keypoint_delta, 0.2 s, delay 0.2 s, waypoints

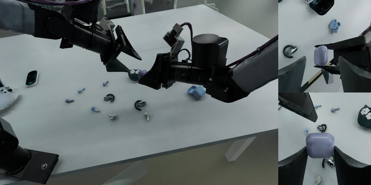R -11 314 380, -86 12 49, 49 45 75, 46. L -52 270 413, 68 64 36, 69 -72 -1, 58. Camera 427, -7 70 71, 99 10 0

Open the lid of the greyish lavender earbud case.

R493509500507507504485491477 L501508499504501491497507493
